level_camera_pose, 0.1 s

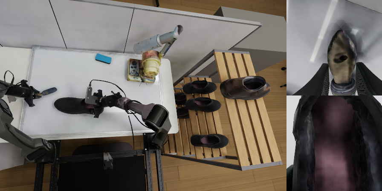R -84 961 224, -53 85 5, 5 -3 100, 75. L -408 1027 284, 36 92 17, -44 1 90, 25. Camera 1057, 23 93 30, 97 -24 0
R479740306447585505505497600075 L398757321536592517456501590025

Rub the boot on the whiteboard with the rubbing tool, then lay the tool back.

R480741307447585506509498600035 L397757322534592518455499589000
